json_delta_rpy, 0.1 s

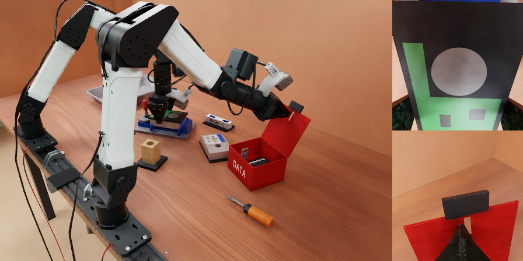R 485 -355 174, 75 -51 -42, -57 -83 0, 0. L 376 45 59, 0 2 -100, -88 -48 0, 78. Camera -183 -695 521, 60 62 -50, 72 -70 0

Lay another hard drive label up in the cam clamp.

{"left": {"grip": 0.40}}
